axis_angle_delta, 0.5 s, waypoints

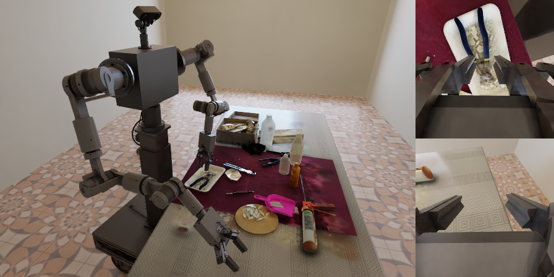R 743 -455 132, 74 -1 -67, 1 -100 3, 74. L 325 76 97, -5 -15 -99, -94 33 0, 33. Base. Camera 925 -1080 910, -40 81 -44, 90 44 0

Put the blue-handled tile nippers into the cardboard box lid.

right position: 0.0 0.0 0.1; rotation: -0.12 -0.97 -0.23 0.1
left position: -0.4 -0.2 -0.8; gripper: 3.4
base: 0.0 0.0 0.1
